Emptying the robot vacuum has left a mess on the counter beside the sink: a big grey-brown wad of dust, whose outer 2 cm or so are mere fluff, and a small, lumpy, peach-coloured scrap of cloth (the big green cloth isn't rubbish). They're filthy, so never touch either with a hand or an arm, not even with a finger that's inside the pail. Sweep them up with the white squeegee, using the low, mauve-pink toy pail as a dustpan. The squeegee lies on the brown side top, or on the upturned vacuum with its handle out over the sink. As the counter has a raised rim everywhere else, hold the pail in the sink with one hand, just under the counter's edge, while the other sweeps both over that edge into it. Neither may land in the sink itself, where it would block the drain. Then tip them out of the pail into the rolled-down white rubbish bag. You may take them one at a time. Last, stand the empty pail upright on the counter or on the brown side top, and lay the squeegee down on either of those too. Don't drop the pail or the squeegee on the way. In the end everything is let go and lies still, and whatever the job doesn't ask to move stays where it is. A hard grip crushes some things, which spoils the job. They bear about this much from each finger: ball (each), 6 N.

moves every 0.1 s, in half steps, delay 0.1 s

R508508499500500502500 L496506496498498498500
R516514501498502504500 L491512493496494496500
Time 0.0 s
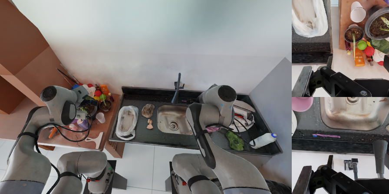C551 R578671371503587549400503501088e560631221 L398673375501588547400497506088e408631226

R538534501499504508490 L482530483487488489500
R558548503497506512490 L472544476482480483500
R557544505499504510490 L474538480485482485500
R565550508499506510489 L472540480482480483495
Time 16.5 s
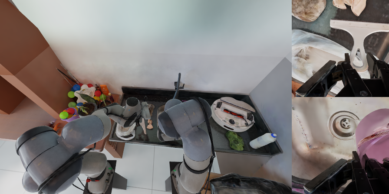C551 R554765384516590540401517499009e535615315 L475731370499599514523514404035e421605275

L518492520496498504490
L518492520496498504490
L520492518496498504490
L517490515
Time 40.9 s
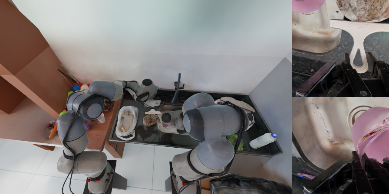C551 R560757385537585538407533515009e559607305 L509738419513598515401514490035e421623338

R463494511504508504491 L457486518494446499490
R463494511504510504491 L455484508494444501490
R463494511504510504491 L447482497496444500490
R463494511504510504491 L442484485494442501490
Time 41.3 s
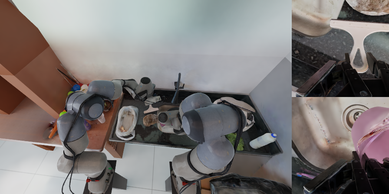C551 R554757386537585538407532520009e557607305 L502738425509598518408515465035e421623338

R467496511502508504491 L435488474494442501490
R475496510502506502491 L431492464494442501490
R485498507 L428494460494442501490
R491500507 L428496458494442499490
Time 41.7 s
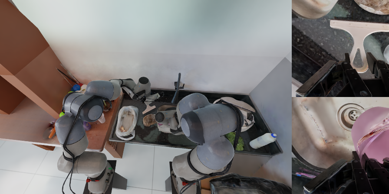C551 R550756386537584539408530523009e556607305 L494737425504598520421515441035e421620334

R495502507 L429498450496442498490
R497502506 L433502444496442498490
R497502506 L436506433496442498490
R497502506 L441508427496444496490
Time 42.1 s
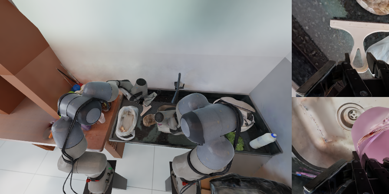C551 R549756387538584539408530524009e556607305 L485737421498598520440515421035e421616328

R497502506 L449508424495448494490
R498504504 L455506426495452494490
R498504502 L470504434495460492490
R500506500 L485502443495466492490
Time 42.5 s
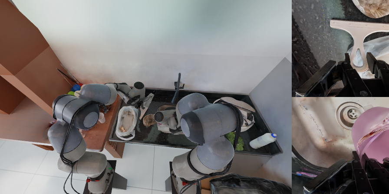C551 R549755387538584539408530525009e556607305 L478739413494598518462515409035e421613323

R500506500 L509500461495478490490
R500506500 L528500475493486489490
R500506500 L543502486493492487490
R500506500 L549504492491494485490
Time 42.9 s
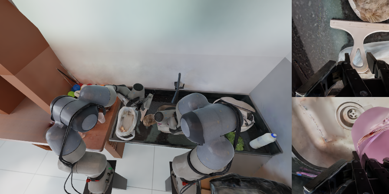C551 R549755387538584539408530525009e556607305 L478740409495598517471515405035e421612320

R500504500 L556506497491496485490
L560510503488496483490
L567514506488498481490
L571520510486500479490
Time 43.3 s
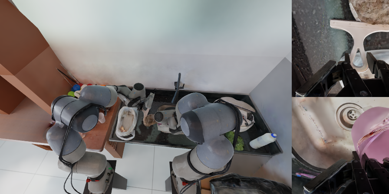C551 R549756387538584538408530525009e556607306 L483739409500599516474516405035e421612320

L573524510486502479490
L571524510486502479490
L559522509486502483490
L555520507488502483490
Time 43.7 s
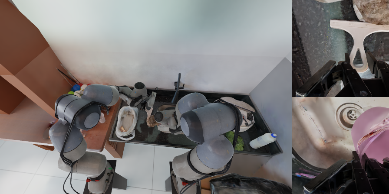C551 R549756387538584538408530525009e556607306 L491740410507599514476515404035e422614324

L549516506489502485490
L547514506489502485490
L543514504489502485490
L539512505489504487490
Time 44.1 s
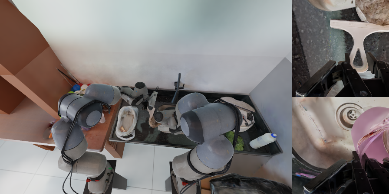C551 R549756387538584538408530524009e556607306 L495741411511599512477515404035e423616327

L537514505491504487490
L539512505491502487490
L536512503491502487490
L530512501489502489490
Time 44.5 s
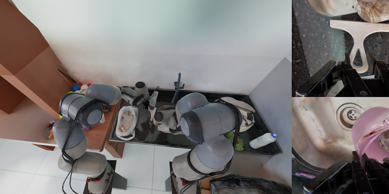C551 R549756387538584538408530524009e556607306 L498742412514598512477515404035e423617328

L526510502491502491490
L522510502491502491490
L520508500491502491490
L520508500491502491490
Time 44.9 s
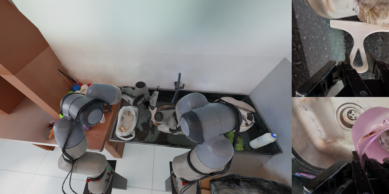C551 R549756387538584538408530524009e556607306 L499742412515598511477514404035e423617329

L516508501493502493490
L510508501494502497490
L506506501
hold
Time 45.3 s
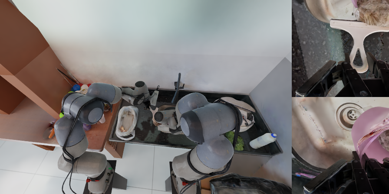C551 R549756387538584538408530524009e556607306 L501743412519598508477512404035e423619331

hold
L498496496
L495496494
L496496496
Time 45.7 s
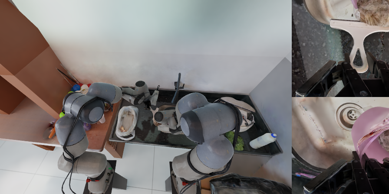C551 R549756387538584538408530524009e556607306 L502744412519598507476511404035e423619333

L494496497
L496496496
L496496498
L496496498
R502494500 L484492499
R502490498 L474490500
R502478496 L446480497500500500490
R500464496500496498491 L421474491500500498490
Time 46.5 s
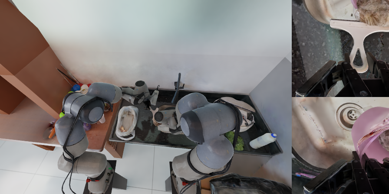C551 R549756387538584538408530524009e556607305 L501743413519598506476511403035e422619332

R499466494 L427476486
R494456497502492496491 L415474473498500496490
R486450499503488492491 L414472461495500494490
R478446502503484490491 L408470454493500495490
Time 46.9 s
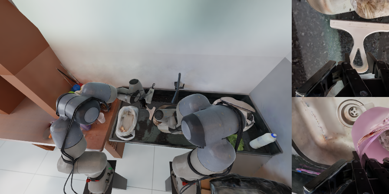C551 R549751389538584539408531522009e556606301 L492740413523597504476509403035e418616328

R467438509505480486491 L399470449493500495490
R461434514507476483491 L397468445493500493490
R456430520506474481491 L399468443493500493490
R467448515505480486491 L422476455
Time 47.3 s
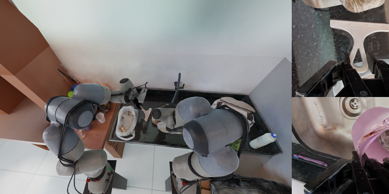C551 R545743391539581544408537513009e555605295 L480736408530596498476505403035e415611320

R461450516505480488491 L422478455496498496490
R453454518505480488491 L421476453493498495490
R444450521505476488491 L411474448491500493490
R453460518503482490491 L422480461
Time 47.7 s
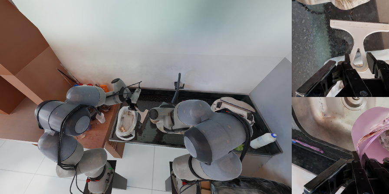C551 R540736394538578549409542504009e555604290 L471732402535593492475501403035e414608312

R445464515503482492491 L416480459498496496490
R437466512503480492491 L416482455497494494490
R425466511505478491491 L407484448495492490490
R415466510505476493491 L397490443497488488490
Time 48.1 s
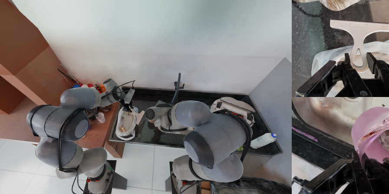C551 R532732396536576554411546495009e554604288 L461730397540591489475499403035e414606305

R411466510505476493491 L394498441501484488490
R411466510504474496491 L394504439503482488490
R411466510504476496491 L398510435503480488490
R411468510504476496491 L400514433503478488490
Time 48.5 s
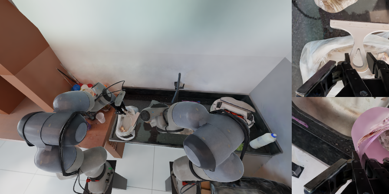C551 R520727397531574560414548485009e553604287 L448729390550586490481499402035e414605299

R410470508504476496491 L402516432505476486490
R432480506502482498491 L427512446503482492490
R430482506502482498491 L427512446503482492490
R426482509500480496491 L427512446503480490490
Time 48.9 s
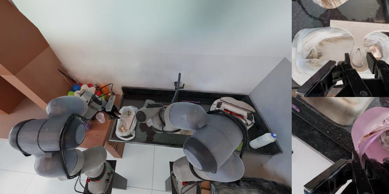C551 R509723398525572564417550476009e552604287 L436732383558582496490502401035e414604293

R415480510500478496491 L418514441505478486490
R428488508500482498491 L431512450503482490490
R424492509500482498491 L429512446503480490490
R421496511502480498491 L429512446503480488490
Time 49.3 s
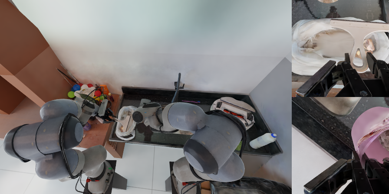C551 R501718398521571567421552469009e552604286 L426734377564577502498504400035e412604291

R409494512502476496491 L422514441503478486490
R423500513502480496491 L437512449501482490490
R419502519503478494491 L435514448501480488490
R418502523505476491491 L435516446501480488490
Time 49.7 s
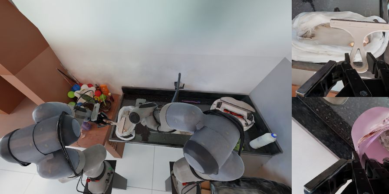C551 R492715398516570570425554463009e551604287 L416736371569571509507505400035e410604290

R408500526507472489491 L424520440501478484490
R424504523505478491491 L439520449499482488490
R422504523509476489491 L435526446497482488490
R418502525511474487491 L433534442495484486490
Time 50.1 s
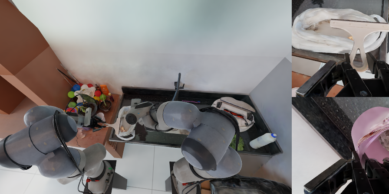C551 R483713400510567574432559457009e549605290 L407736366573565519518508402035e407604290

R410500526513472487491 L424538434494484482490
R424504523509478491491 L438538439493490487490
R422504523509476489491 L433546442493492489490
R420504525513474487491 L427550448491496491490
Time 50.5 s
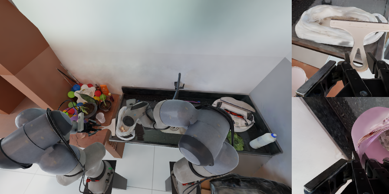C551 R474711402505562579441565453009e547606293 L398738360576559528528509404035e402604292

R416504526515472485491 L417552449491496489490
R418508525517472484491 L408562456489498491490
R424512525517472482491 L404572460488502495490
R430516524517472482491 L406580464486506497490
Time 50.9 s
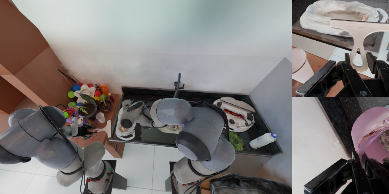C551 R466709404500555584453574451009e545606297 L388742357576556533534509406035e394606297

R438520524519474482491 L411584470486510499490
R444522521519474482491 L411584472486510499490
R447524519520476482491 L411586474486512501490
R455522514515482489491 L435570472486510501490
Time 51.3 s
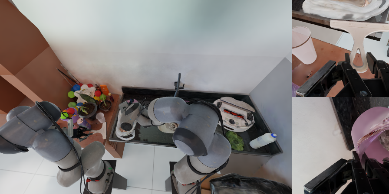C551 R461709407495547588467583454009e543608301 L376750357576557532534508406035e382611306

R453524514517480486491 L435570470486510501490
R449524515521474484491 L431570468486510501490
R451522514519478486491 L439560467486510501490
R449528515521474484491 L447556465486510501490
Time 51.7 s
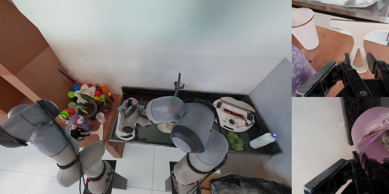C551 R458709408490539592480589460009e541609304 L367757357576558530532507406035e374616312

R445528517524472482491 L457550466488510501490
R443530513528470479491 L471540464488510501490
R444534507532470479491 L481530464488508499490
R451538490536476481491 L489524463488508499490
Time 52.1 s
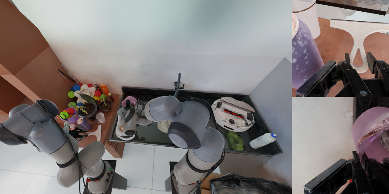C551 R453710410482527595495596472009e539611308 L361762358575559529531506405035e369620316

R457540474541480484491 L493520463490508499490
R466540455543486488491 L493520463490508501490
R469538447541490492491 L493520463488506501490
R474534454530492495491 L493518468490504501490
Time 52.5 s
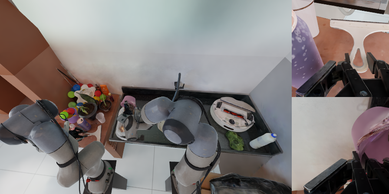C551 R450712408477508597506600493009e534614312 L361762356576559527530505405035e369620316

R476532460526492498491 L494514478492502501490
R477528468522492498491 L497510490494502501490
R481526472522492500491 L498506498
R482528478516492501491
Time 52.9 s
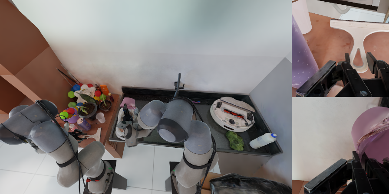C551 R449713402477493597508599509009e528618315 L360764353577560524528503404035e367621317

R480528478514492499491 L500500504
R480528478514492499491 L502498504
R480526474514492499491 L504498504
R480528476512492499491 L504498504
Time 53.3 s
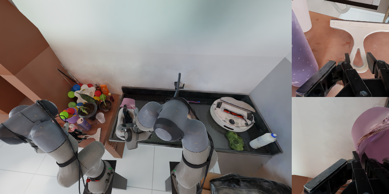C551 R449713400477485596509598517009e525621317 L360765353577560523528501404035e367622317

R480528476510492499491 L504498504
R480528480510492499491 L502498502
R480526484506490499491
R481526488504490502491
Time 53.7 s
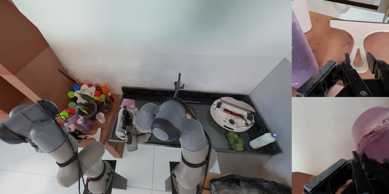C551 R448713398477480595510597523009e522623318 L360765353577560523528501404035e367622317

R481526490500492502491
R483524491500492502491
R481524490498492502491
R485522491498492502491
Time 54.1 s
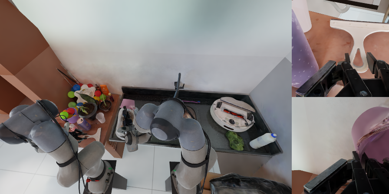C551 R448714397476479595511596524009e521624319 L360765353576560523528501404035e367622317

R490518497
R494510501
R498502502
R498498504
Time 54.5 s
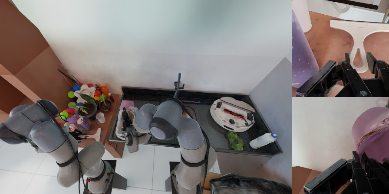C551 R446717396473479594510597524009e520626320 L360765353576560523528501404035e367622317

R498496502
R498496502
hold
hold
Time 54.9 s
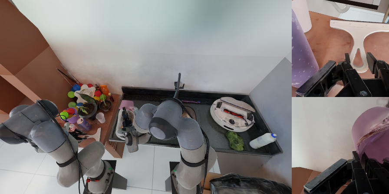C551 R446717396473479594509597524009e520626320 L360765353576560523528501404035e367622317

hold
hold
L504500498
L504500498
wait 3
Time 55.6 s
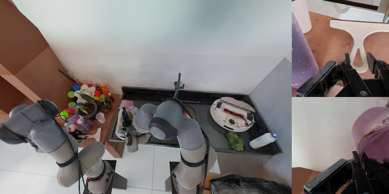C551 R446717396473479594509597524009e520626320 L360764353576560523528501404035e368621317

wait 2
R504498502496502498491 L500506500500500498490
R508496503492504499491 L500512500502500496490
R519488508480510500491 L500524500501500492490
R529476513472516500491 L500536500501500488490
R542460518460520502491 L500548502503500486490
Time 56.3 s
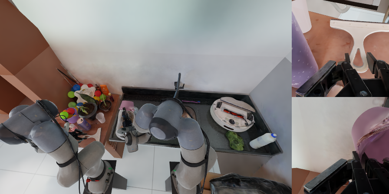C551 R446718397475484595509598519009e521624319 L360765353576560523528501404035e367622317

R548448518454524502491 L500556504502500482490
R554442517452524500491 L495556510505500484490
R556442515452524498491 L491554515507502483490
R556446515450524498491 L489546517509502485490
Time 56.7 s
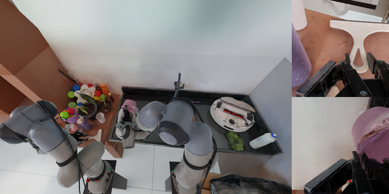C551 R452715401486507599508600495009e530616311 L361769351579557522529498404035e364625319

R554454515450524498491 L492538519509500487490
R552456515450522498491 L491530517509500491490
R548458516450522498491 L491524517509500493490
R548462516450520500491 L492520519509500493490
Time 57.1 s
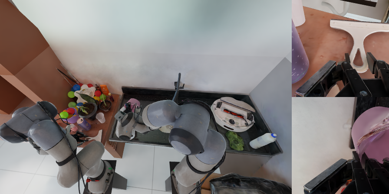C551 R459709403498533594505594467009e539609302 L361772351581555522528497404035e360629321

R548464518450520500491 L494518519509498493490
R547478514452518504491 L494518519507498493490
R549488510453518508491 L493520517507498493490
R548510502453516514491 L497520510504498496490
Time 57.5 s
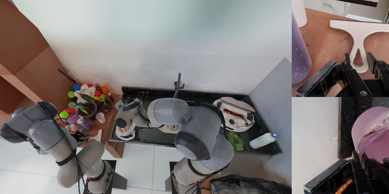C551 R466705405507556582497583444009e544607297 L360772352581553523528499404035e359630321

R550524496454514520491 L501516506
R549534492454512522491 L502508502
R555540487454512524491
R559542483456512524491 L500496500
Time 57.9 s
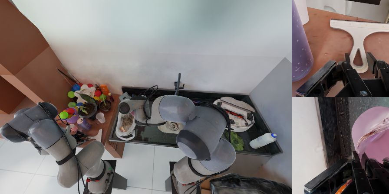C551 R471709405506576565483565426009e547606297 L360775353583551524528500404035e357633323

R558542479456512526491 L500496498
R558540477456512526491 L500496498
R558540477456512526491 L500496498
R558538477458512524491 L500496498
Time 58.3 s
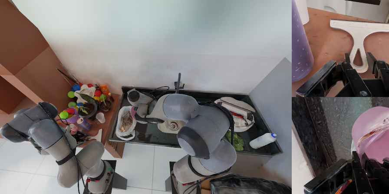C551 R478716403498590544469541414009e549606297 L360775353583551524528500404035e357633323

R556540477458512524491 L500496498
R556546471460514528491 L500496498
R557552463460516528491 L500496498
R556562451464518529491 L502496498
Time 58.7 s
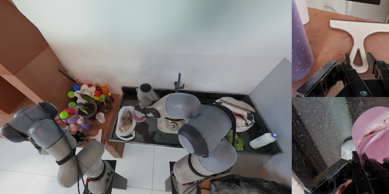C551 R486722401487596525457517411009e550606298 L360775353583551524528500404035e357633323

R555568441468518529491 L502496498
R541558446478514524491 L504496498
R541558444482514524491 L506496497
R539558442484518526491 L506496497
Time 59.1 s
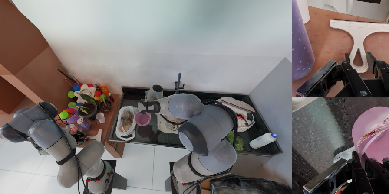C551 R493732395474596512447496415009e551606299 L359775353582552524528500404035e357633323

R537552444486516525491 L506496499
R539552446486516523491 L504496500
R536548453488514521491
R530544459490512519491
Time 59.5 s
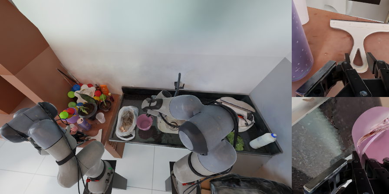C551 R498740387463593507441482422009e552606299 L360774353582552524528500404035e357632322

R521532470493508515491
R514532477493506513491
R508530481495504510491
R505532484495502510491
